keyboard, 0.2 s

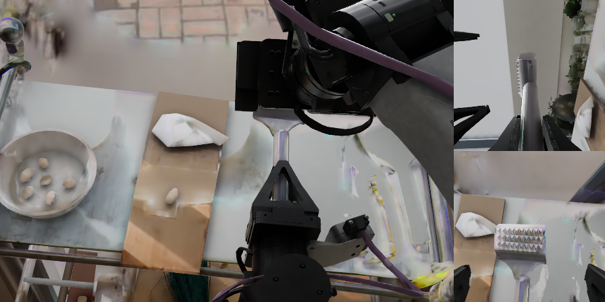R 108 521 445, -2 84 55, 100 2 1, 89. L 97 588 371, 6 1 100, -2 100 -1, 15. Camera 714, 5 82 56, 100 -6 0

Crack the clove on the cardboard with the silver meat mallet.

L> x15
